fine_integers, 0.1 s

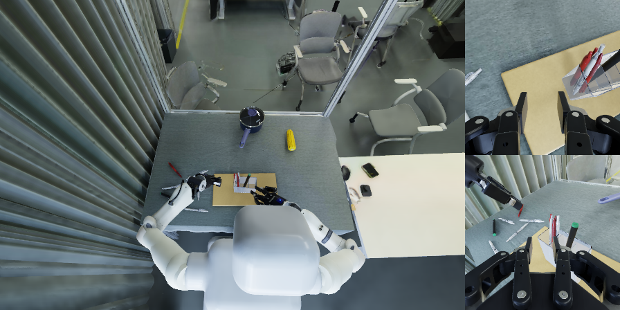R 361 -38 207, 57 75 -33, 73 -65 -22, 33. L 432 164 185, 46 -34 -82, -38 -91 16, 34. Camera 2 47 1259, 47 3 -88, 3 -100 -2
36056,-3830,20677,-20232,-7219,-12825,3302,43230,16357,18500,27252,-4699,7828,3369

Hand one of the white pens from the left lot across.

36505,-1169,21342,-20251,-7216,-12205,3368,42956,19498,16635,28028,-3715,7303,3404
